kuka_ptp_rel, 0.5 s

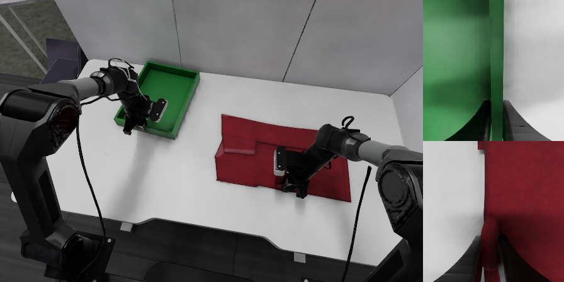R joints 10 116 -61 19 53 -94, 277 -197 18, -26 26 -93, 96 2 -27, 12. L joints -5 122 -81 1 53 92, 392 283 30, -4 0 -100, -99 10 4, 9. Camera 18 -21 708, 47 9 -88, 18 -98 0

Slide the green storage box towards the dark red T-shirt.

R: PTP_REL {A1 -0.29, A2 -0.41, A3 -6.53, A4 -1.65, A5 10.68, A6 3.49}
R: GRIP(0.0)
L: PTP_REL {A1 -2.26, A2 -6.94, A3 11.59, A4 -0.17, A5 -4.94, A6 -9.35}
L: GRIP(0.0)
